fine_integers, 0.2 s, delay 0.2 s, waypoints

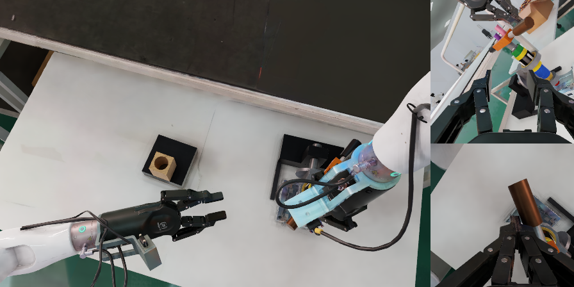R 373 -166 236, -18 10 -98, 80 59 -8, 0. L 358 21 226, 40 -92 2, -58 -27 -77, 45. Camera 232 5 931, 34 7 -94, 20 -98 0
37311,-16571,23615,-13357,-26186,-119,0,35788,2150,22591,10883,-17536,20882,4534

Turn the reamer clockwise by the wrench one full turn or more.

39718,-12235,23639,-12417,-27330,-630,0,35770,2171,22577,10849,-17560,20966,4608
